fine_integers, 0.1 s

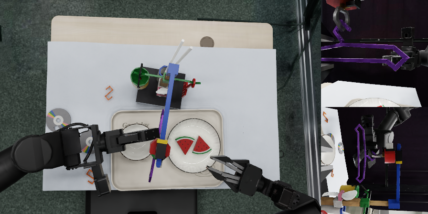R 183 -186 182, 39 92 0, 92 -39 0, 21. L 267 -18 209, 17 -98 -3, -2 3 -100, 35. Camera 298 16 867, 6 -8 -100, 1 -100 8
18324,-18621,18237,-14980,-9963,-14916,2141,26690,-1802,20914,-2039,21676,-21033,3544

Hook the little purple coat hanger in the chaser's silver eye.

18310,-18619,18230,-14963,-9966,-14926,2156,26690,-1802,20914,-2033,21662,-21037,3904
